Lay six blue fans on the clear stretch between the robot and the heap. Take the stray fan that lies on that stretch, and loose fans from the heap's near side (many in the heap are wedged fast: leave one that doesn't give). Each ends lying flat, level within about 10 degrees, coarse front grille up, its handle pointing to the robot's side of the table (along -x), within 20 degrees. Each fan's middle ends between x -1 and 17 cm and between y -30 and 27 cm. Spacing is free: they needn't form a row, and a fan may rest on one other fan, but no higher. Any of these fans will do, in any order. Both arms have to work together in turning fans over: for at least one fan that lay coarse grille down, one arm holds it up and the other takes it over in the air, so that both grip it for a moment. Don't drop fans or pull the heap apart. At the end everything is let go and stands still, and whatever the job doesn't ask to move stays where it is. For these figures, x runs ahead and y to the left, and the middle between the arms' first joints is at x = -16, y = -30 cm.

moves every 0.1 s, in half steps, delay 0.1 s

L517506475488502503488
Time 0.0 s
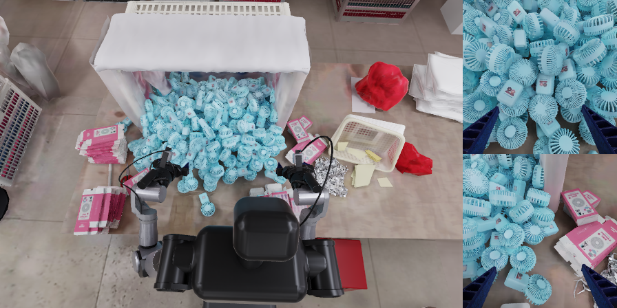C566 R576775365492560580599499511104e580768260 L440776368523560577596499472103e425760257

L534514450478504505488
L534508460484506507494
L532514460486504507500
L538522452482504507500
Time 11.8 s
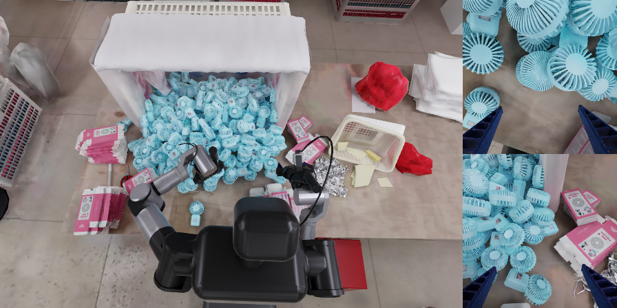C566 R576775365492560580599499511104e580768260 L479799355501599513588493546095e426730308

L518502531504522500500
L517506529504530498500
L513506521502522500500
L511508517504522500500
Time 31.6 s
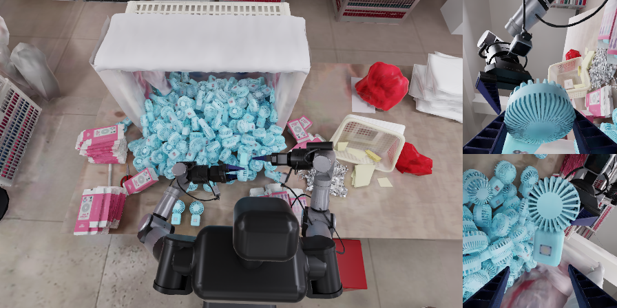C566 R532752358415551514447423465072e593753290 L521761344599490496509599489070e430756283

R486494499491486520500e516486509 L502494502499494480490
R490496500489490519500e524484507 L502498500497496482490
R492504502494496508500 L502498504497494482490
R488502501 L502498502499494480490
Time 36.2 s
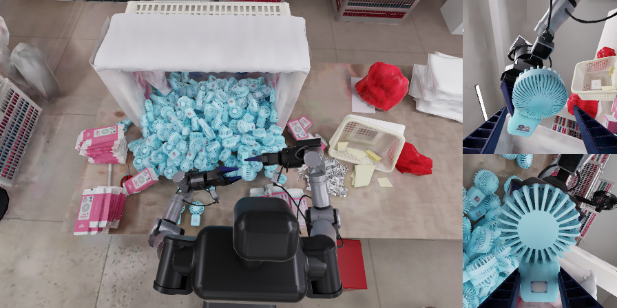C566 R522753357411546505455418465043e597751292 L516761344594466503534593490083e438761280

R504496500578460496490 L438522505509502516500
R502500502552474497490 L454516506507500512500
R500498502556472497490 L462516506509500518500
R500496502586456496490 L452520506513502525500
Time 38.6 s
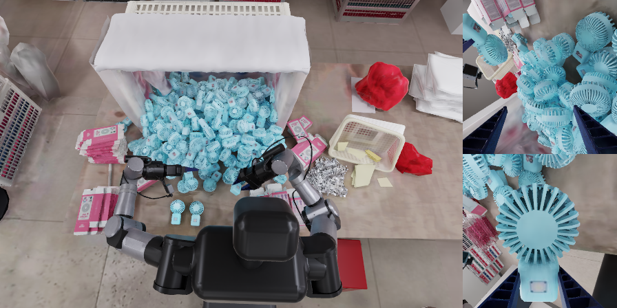C566 R510786333439579492576554463043e594748297 L458785357582556516442577527083e406735280

R476552463509486484490e488502503 L467518512507494520500
R480554465509488482490 L467518516507494518500
R476554467511488481490 L467520516507494520500
R478554465511488481490 L467520516507494520500
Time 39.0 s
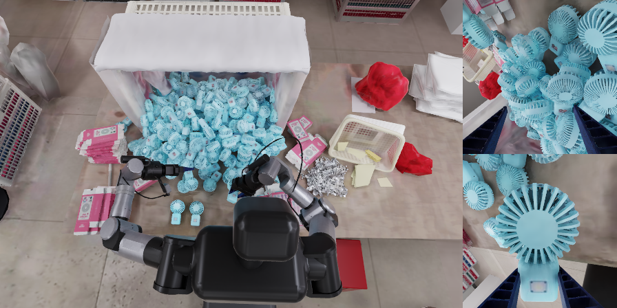C566 R506797327450586493584547472043e591750297 L452789360574564522432568527083e404733278

R480556469511490481490 L471522513507494518500
R480558469511490481490 L469528514505492518500
R481556471509490482490 L471526513505492518500
R483558475511490479490 L475528517507492520500
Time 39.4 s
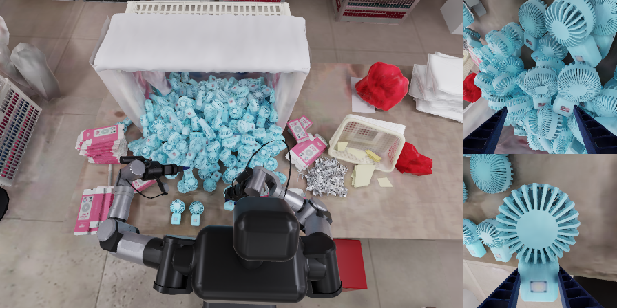C566 R502809320463593497592536482043e584752296 L445794364563572529422557526083e403731276

R487564477515490475490 L475532519507490524500
R489548481511492481490 L483526513505492518500
R493542486511492479490 L491524512505492518500e502506494
R498544494515494477490e459490514 L491526514507490522500e502506492
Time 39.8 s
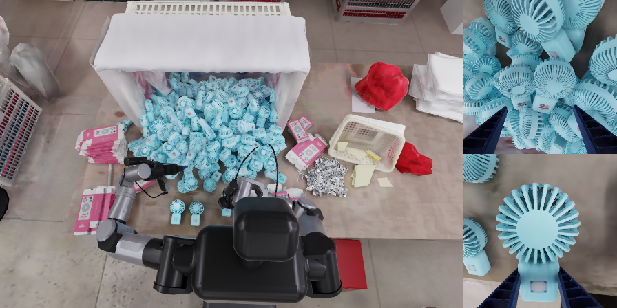C566 R500822317480598505597520491043e575753296 L439801368546580538411541521083e402731275

R495532488509494484490e469488516 L502516508507496514500
R500526498506496492490 L504514504
R498524500 L500516506
R500524500 L500514508
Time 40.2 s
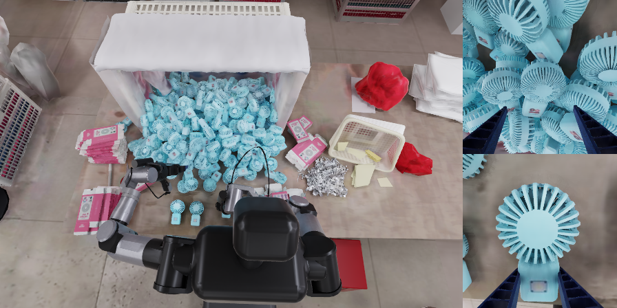C566 R499828315487599510599514494043e571752298 L440804370541581541409536521083e403732275

R500520498 L500510506
R500516498e500492508 L500508506
R498514496e501490512 L500508506
R502512502 L500508506
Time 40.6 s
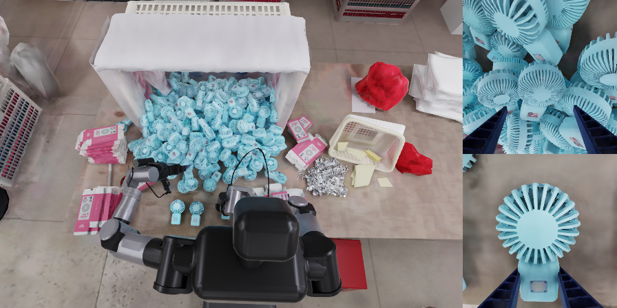C566 R499831314487599509599514494043e570752298 L440805371541581541409536520083e404733276

R500512502 L500506504
R500512502 L500506504
R500508500 L500506504
R500504498 L500504502
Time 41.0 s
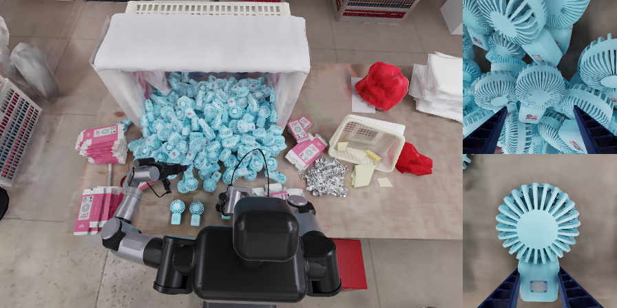C566 R499833315487599509599513494043e570752298 L440807371541581541409536520083e404734276

Re500494508
Re500492508
R500500504
hold
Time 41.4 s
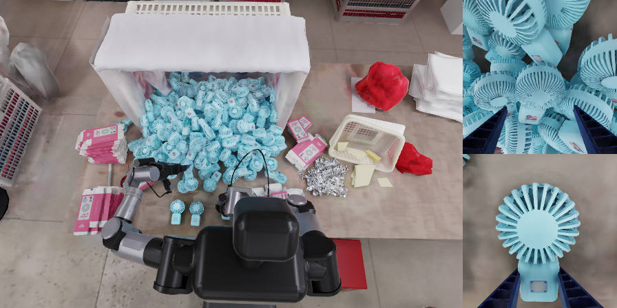C566 R499834314487599509599513494043e570751299 L440807372541581541409536520083e405734277

hold
hold
hold
hold
hold
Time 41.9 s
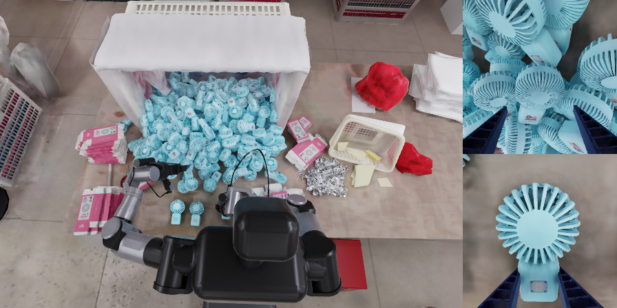C566 R499834314487599509599513494043e570751299 L440807372541582541409535520083e405735277

R500500500500500500515 L510524507494498504500
R500500500500500500515 L521550515491498510500
R500500500500500500512 L525546515494500506500
L517534513
L508522510
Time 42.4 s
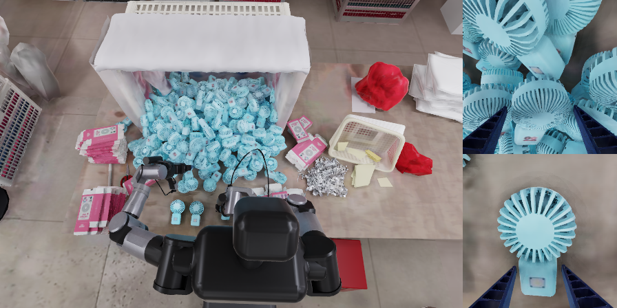C566 R499834314487599509599514494056e570751299 L444815374537585538407532518083e409737282

Re503488514 L508516508
Re503488514 L502508504500500500460
R504500504 L502502502500500498460
L502498500500500498460
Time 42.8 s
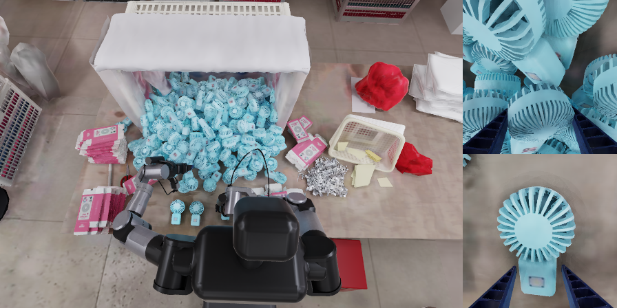C566 R499833314487599510599514495056e570750301 L444818375537585538407532518072e411739284

L502498500500500500460
L500498500500500500460
R502478498 L500492494
R506456498 L497486486
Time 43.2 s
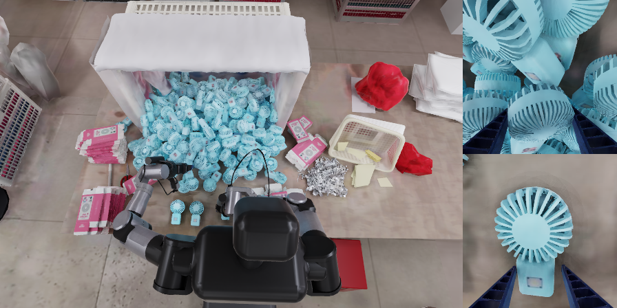C566 R499833314487599509599513494056e571749301 L445818375537585538407532518072e411739283

R508440502 L495482480
R512432503 L495480478
R512436505 L495480480
R506460504 L497486488
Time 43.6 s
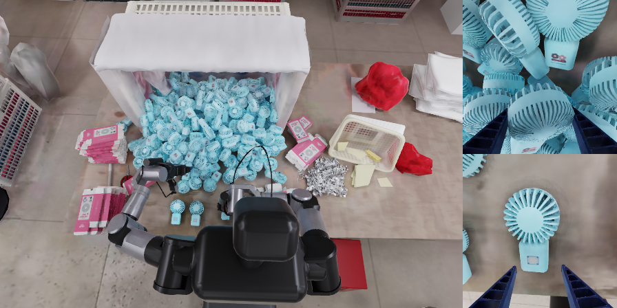C566 R502820314487599509599513494056e575745305 L443814371537585538407532518072e407736279

R515444511 L497472472
R531414516 L494452452
R517440517 L496466468
R500482506 L502490490e497502488
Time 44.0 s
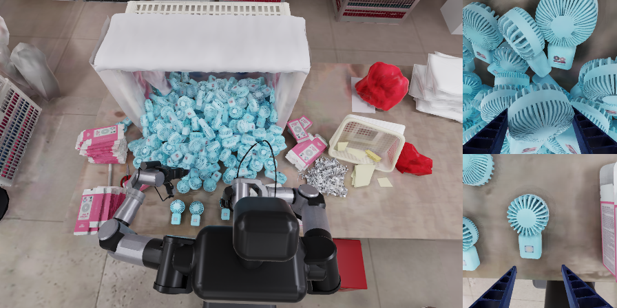C566 R506808317487599510599513494056e578742307 L442808365537585538407532518072e403732274

Le504508496
hold
hold
hold
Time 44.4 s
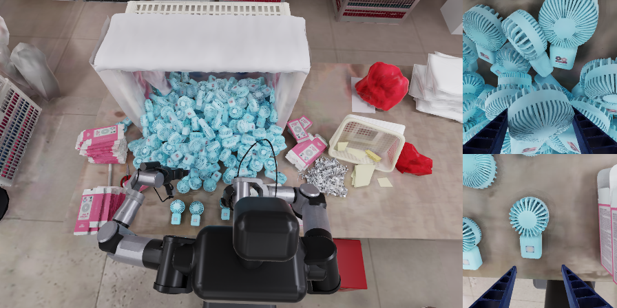C566 R506808317487599509599513494056e579742307 L443808364537585538407532518072e402731273

R500500500494534504500 L506470496
R500500500490570506500 L510440494
R502502498492556504500 L510448496
R498500496492550506500 L517452489501502486490
R500500500490566506500e510508492 L525444481503502476490
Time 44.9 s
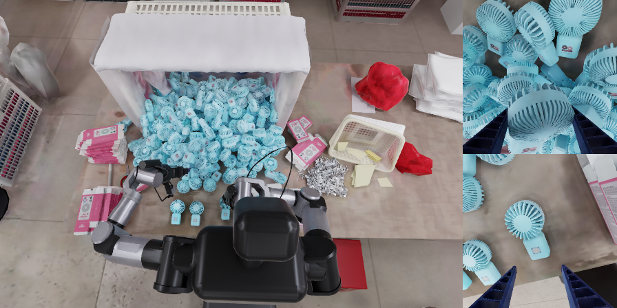C566 R506807317487599509586516451056e580745304 L446797363541583538409537519072e399727271

R502500498492558504500e510500498 L515448487503500480490
R502502502494556504500 L521450481503500480490
R500502500492566506500 L529446477505500476490
R502502496490556506500 L525454479505500480490e500510468
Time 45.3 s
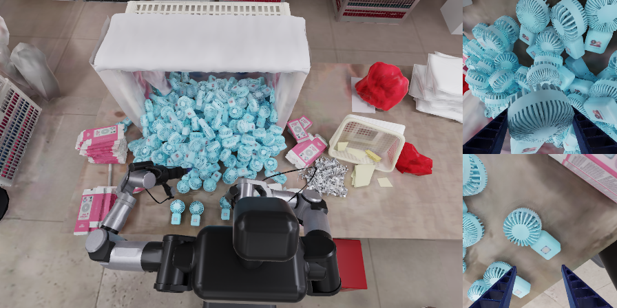C566 R506808317487599510557515419056e581747303 L450787359553575539415549520072e398726266

R500500498490556506500e506506492 L529458477503500478490
R502500500490568504500e506504494 L539452470505502474490
R502500500494556504500 L531460474505500480490
R494472508485530511514 L540458468505500476490
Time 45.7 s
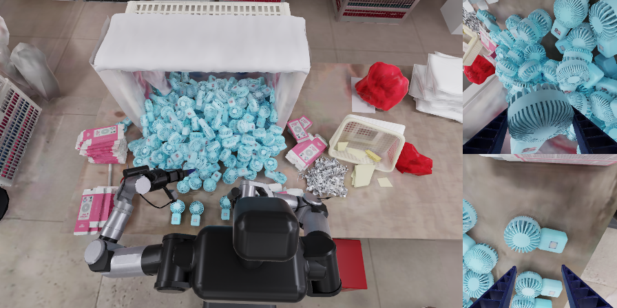C566 R506807317487599509509511401056e582749301 L457776354566563542426563523072e398729256

R489442521475516517514 L556450457506500468490
R488430539479516517508e514456539 L556462455507500470490
R490434537483514515500e516450541 L552472457507498474490
R492446532489510511500 L542478466505498480490
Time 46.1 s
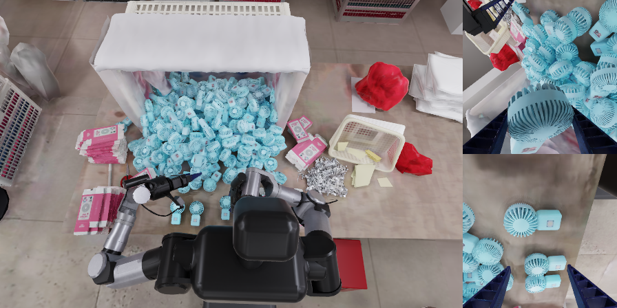C566 R503794320475597494499494400070e583745304 L469768345577545545441576526072e402735247

R489448529487510513500 L544486464507500480490
R489440529483512515500 L550490461509500476490
R489446529485512515500e511466521 L546496464505498478490
R487446527487510515500e515464521 L542504466505498478490
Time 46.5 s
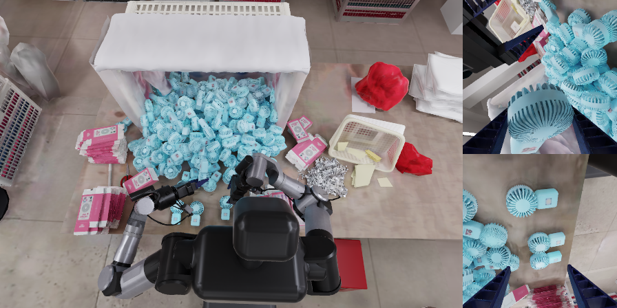C566 R500784324466593486494483402070e584740307 L477766339582532547451582530072e409741238

R490442531485512515500 L546508464507500474490
R487448529487510515500 L538512468503500478490
R487448529485512519500 L531514474505498476490
R485446525483514521500 L529514477509498472490
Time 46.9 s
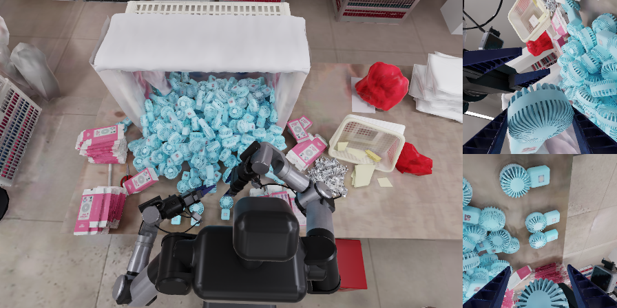C566 R497771329453585478489469405070e585735311 L486767331586512549467588535072e421750230

R491464520489510515500e512486505 L519516483503498480490
R491472514489510517500e516492501 L515514487505496480490
R493474514487512519500 L515510487509498476490
R495480512489510515500 L511512489503498480490
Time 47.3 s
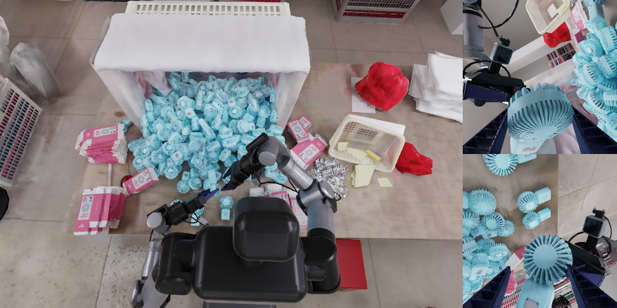C566 R494763332440576474487459410070e587735310 L490770328586495550482590540072e432756227

R495484512489510517500 L510508496507498480490
R493482510487512521500 L512506493509498476490
R496488508489510517500 L508508496505498480490
R496490506489510517500 L506506496507498480490
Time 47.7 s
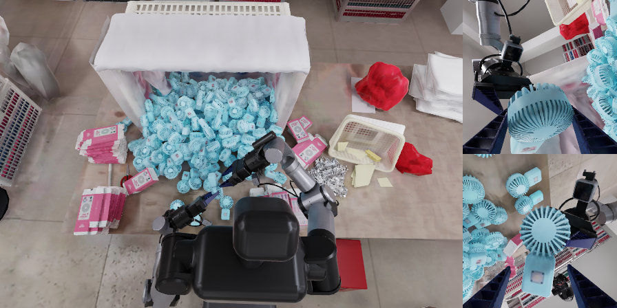C566 R493760334430566473487451414070e589738308 L491771327584480551494589545072e439761229

R494490506489510519500 L506504496511498477490e513514521
R496494506491510516500 L506506498509498480490e505510524
R494494504495506510500 L506508498507498480490
R492496502 L506504498511496475490
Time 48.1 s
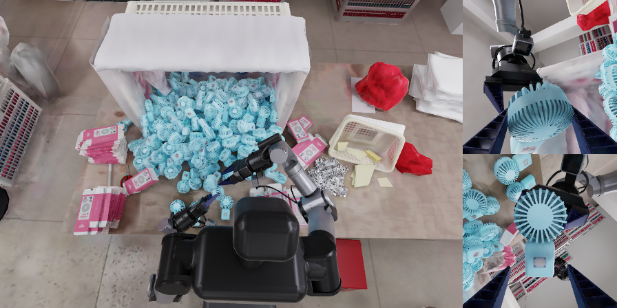C566 R492758335422557474487444418070e590742305 L492771326579466551505586551072e442763233

R492496502 L506504498509498480490
R496498504 L504504500502500490490e495504516
Le484498505
hold
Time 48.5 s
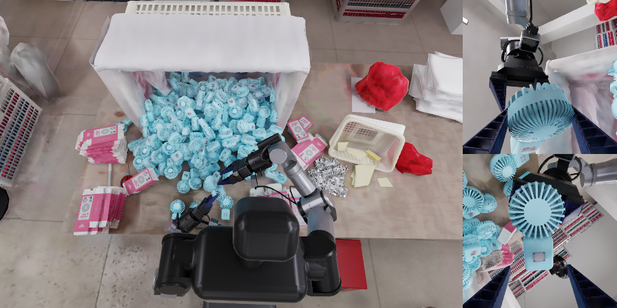C566 R491757335421555473488444418070e589742305 L492772326574455551513583555072e446766237

hold
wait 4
R482512495506506492500
R469522490511512485500
R467520482511508487500
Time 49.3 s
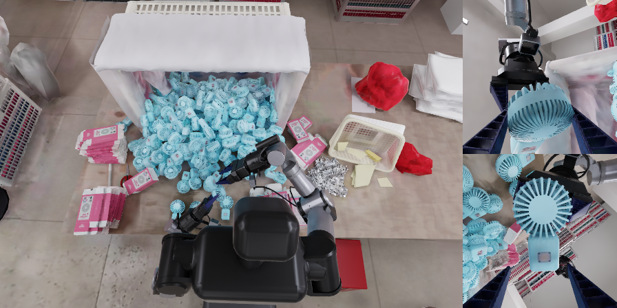C566 R489759336423560479482447418070e589742305 L493772326574455550513583555072e445765237

R483512487506502494500
R488512491500498498490
R486514495500500500490
R486514495500500500495
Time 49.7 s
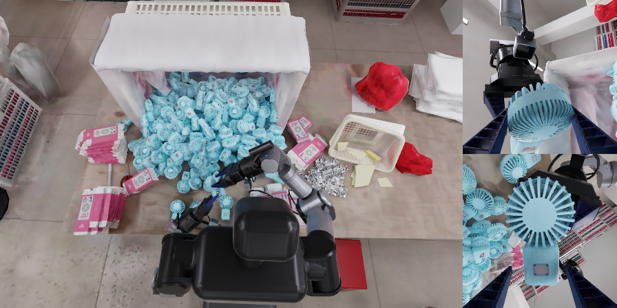C566 R484762334425563483478450416064e587743304 L493772326574455550513583555072e445765237

R490512493
R490512495
R490512497
R492512496
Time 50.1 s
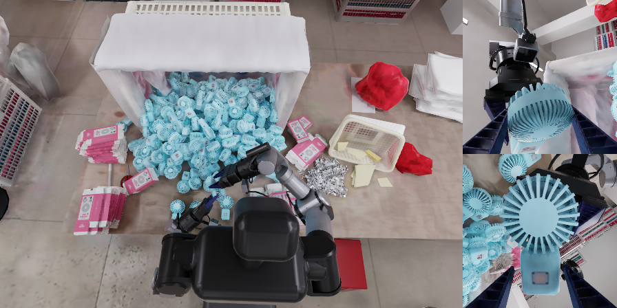C566 R481764333425563483478451416061e586744304 L493772326574455550513583555072e445765237

R492512494
R494510496
R498506496498500500460
R502504498500500500460
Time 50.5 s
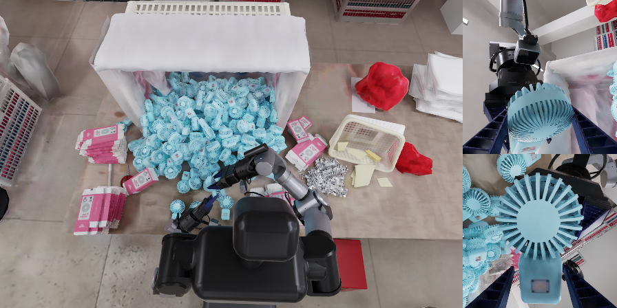C566 R480765333425563483478450416047e585744304 L493772326574455550513583555072e445765237

R502504498500500500460
R502504500500500498460
R502504500500500498460
R502504500500500500460
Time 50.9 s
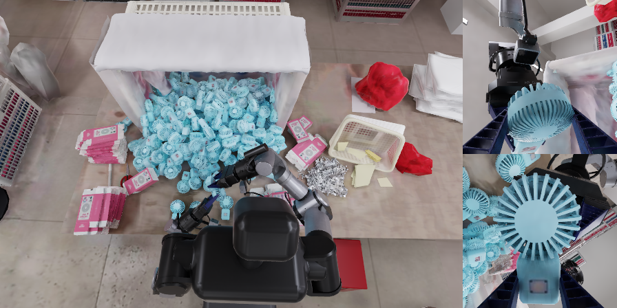C566 R480765332424563482478450416043e585744304 L493772326574455550513583554072e445765237

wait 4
L500498500502500500515
L500498500502500500515
L500500500500500500512
L498504502
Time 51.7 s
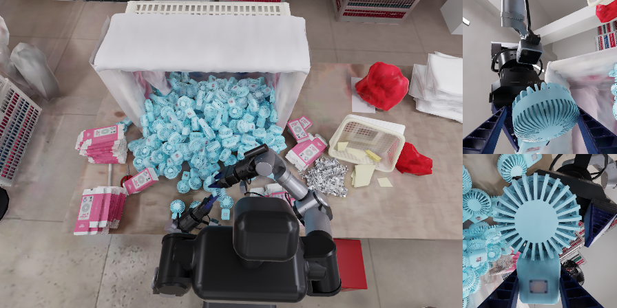C566 R480766333425563483478451416043e585745304 L493772325574454550514582555086e445765237

hold
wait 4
R516484503 L476516491
R534470508 L451530482502500502500
R527474511 L459526490
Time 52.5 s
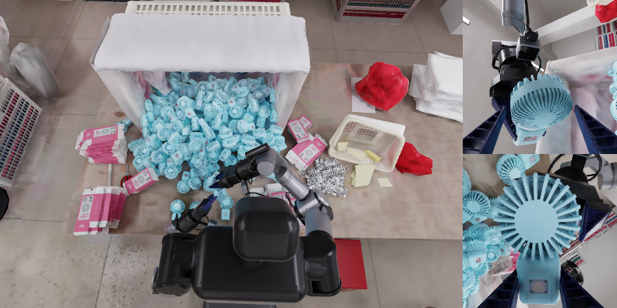C566 R483764333425563482478450416043e586744304 L490774324574454550514582555086e443765238

R508486506532474506490 L464524498507506516500e455492526
R500494500563448513490 L456530496513512529500e436486541
R500498504567444517490 L448534503514512535500
R500500502567444517490 L450536506512510533500
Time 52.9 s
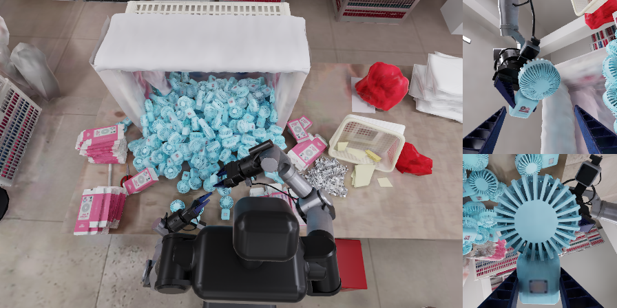C566 R485762333425564482510485402043e587742305 L479781322584465542503579561086e433763246

R498500502567444515490 L448534511512508533500
R498498500567444515490 L450534510512508535500
R498498500567444517490e482496507 L451534514512508535500
R498498500567444517490e482496507 L451534516510508536500
